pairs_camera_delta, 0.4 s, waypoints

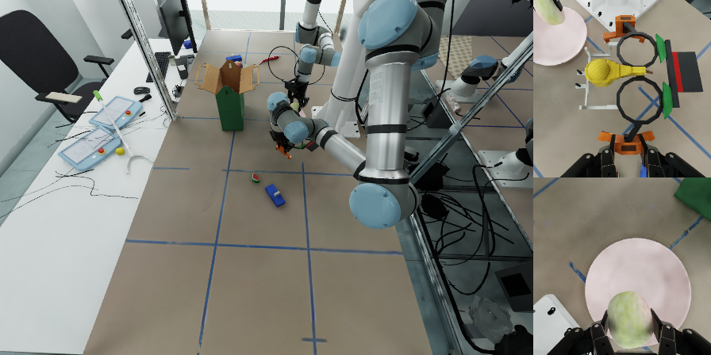R 171 -418 1391, -13 66 74, -68 -60 41, 65. L 79 -139 1109, 14 44 89, 68 61 -40, 39. Camera 996, 1 -56 -83

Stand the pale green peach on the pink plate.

R: position x=+0 y=+2 z=+4 rotation rx=+0.1 ry=+0.1 rz=+0.1 grip=-41 | L: position x=+0 y=+0 z=+0 grip=-39
